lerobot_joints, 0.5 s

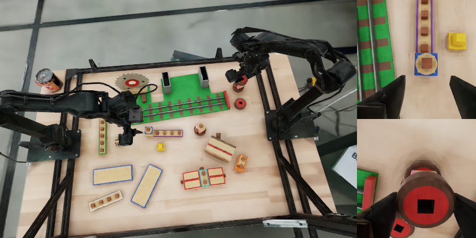R joints -57 88 57 -57 0 14, 214 -328 75, 1 1 -100, 32 -95 -1, 51. L joints 8 82 50 -30 6 11, 23 126 105, -5 -48 -87, -100 9 0, 44. Camera -261 -15 890, 36 -2 -93, -9 -100 -2
{"right_j1.pos": -57.5, "right_j2.pos": 88.3, "right_j3.pos": 56.6, "right_j4.pos": -56.9, "right_j5.pos": 0.4, "right_j6.pos": 13.9, "right_grip.pos": 64, "left_j1.pos": 8.2, "left_j2.pos": 82.3, "left_j3.pos": 49.5, "left_j4.pos": -29.7, "left_j5.pos": 5.8, "left_j6.pos": 11.5, "left_grip.pos": 55}

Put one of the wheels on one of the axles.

{"right_j1.pos": -57.7, "right_j2.pos": 88.3, "right_j3.pos": 55.7, "right_j4.pos": -55.9, "right_j5.pos": 0.2, "right_j6.pos": 13.9, "right_grip.pos": 13, "left_j1.pos": 8.2, "left_j2.pos": 82.3, "left_j3.pos": 49.5, "left_j4.pos": -29.7, "left_j5.pos": 5.8, "left_j6.pos": 11.5, "left_grip.pos": 57}
